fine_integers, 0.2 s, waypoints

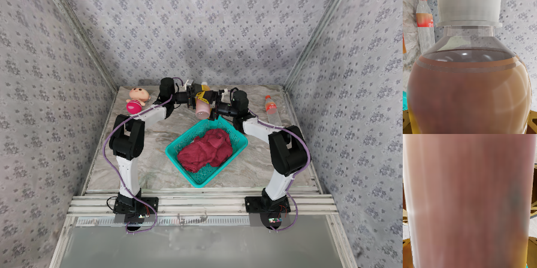R 408 1 237, 31 95 -6, -3 -6 -100, 88. L 457 -23 236, 11 -99 -5, 1 -5 100, 63. Camera -113 -3 855, 50 0 -86, 0 -100 -1
40792,117,23729,-16185,2659,-2326,8791,45681,-2252,23624,16202,960,778,6277

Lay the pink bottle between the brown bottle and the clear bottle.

40826,82,23768,-16201,2716,-2296,8632,45594,-2258,23833,16193,977,828,2176
